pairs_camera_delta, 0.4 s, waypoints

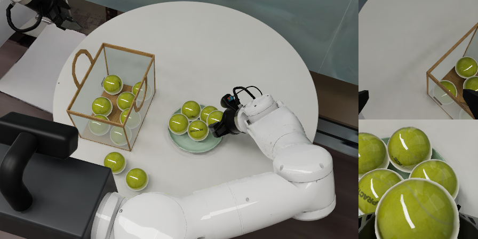R 118 6 1275, -39 5 92, 76 -55 35, 64. L -313 -297 1206, 51 20 84, 48 74 -47, 87. Camera 1165, 1 -54 -84

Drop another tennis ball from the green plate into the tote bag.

R: position x=-21 y=-13 z=-13 rotation rx=-0.1 ry=-0.2 rz=-0.1 grip=-41 | L: position x=+0 y=+0 z=+0 rotation rx=+0.0 ry=+0.0 rz=+0.0 grip=+1
